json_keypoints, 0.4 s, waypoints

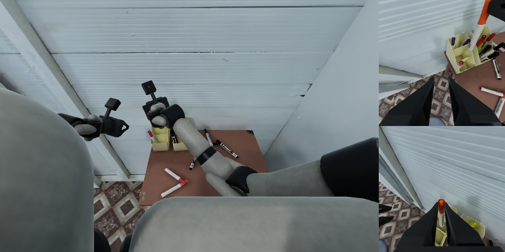R 585 230 264, 79 47 -40, 54 -84 7, 15. L 509 353 204, 66 -25 -71, -35 -94 0, 29. Base. Camera 63 58 665, 70 0 -72, 0 -100 0
{"right": {"points": [490.7, 173.4, 312.5, 575.9, 244.1, 263.0, 594.4, 215.0, 265.4]}, "left": {"points": [429.7, 382.6, 288.9, 500.6, 329.7, 204.1, 517.9, 375.9, 204.1]}, "base": [0.0, 0.0, 0.000]}

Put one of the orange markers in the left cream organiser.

{"right": {"points": [494.7, 176.9, 297.3, 587.7, 240.1, 254.1, 597.6, 222.8, 254.9]}, "left": {"points": [429.6, 382.5, 288.9, 500.2, 329.3, 203.9, 517.9, 376.5, 204.0]}}
